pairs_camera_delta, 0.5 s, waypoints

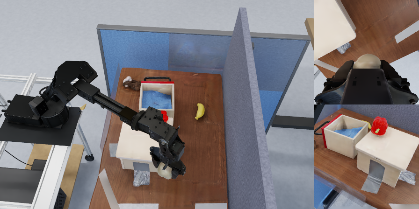R 25 160 718, 2 59 80, 82 46 -36, 45. Camera 834, -1 -59 -81

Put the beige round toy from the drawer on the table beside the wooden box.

position x=+1 y=+55 z=+14 rotation rx=+0.5 ry=+1.2 rz=+2.9 grip=-45
